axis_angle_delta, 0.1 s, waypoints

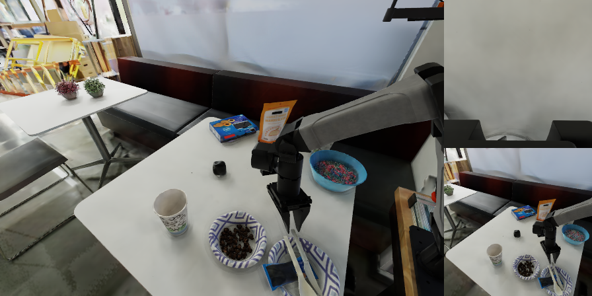R 298 89 41, -16 16 -97, -75 -66 2, 25. Camera 302 403 509, 45 -66 -60, -84 -55 -3

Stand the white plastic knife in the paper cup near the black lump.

position: 0.0 0.5 0.0; rotation: 0.64 -0.25 -0.72 0.1; gripper: 2.6
